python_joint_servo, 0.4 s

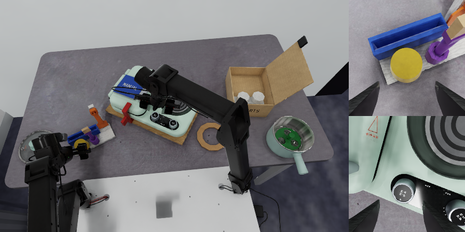R joints 47 111 107 -72 1 61, 292 0 155, 15 16 -97, -24 -95 -20, 49. L joints 17 31 27 -50 8 11, 182 331 93, 57 3 -82, 4 -100 0, 65. Camera -146 -44 865, 50 -3 -87, -9 -100 -1
right.servo_j([0.814, 1.938, 1.859, -1.250, 0.012, 1.066])
right.gripper.move(0.049)
left.servo_j([0.296, 0.532, 0.473, -0.875, 0.140, 0.189])
left.gripper.move(0.065)

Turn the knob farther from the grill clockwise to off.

right.servo_j([0.808, 1.942, 1.893, -1.315, 0.015, 0.717])
right.gripper.move(0.050)
left.gripper.move(0.066)
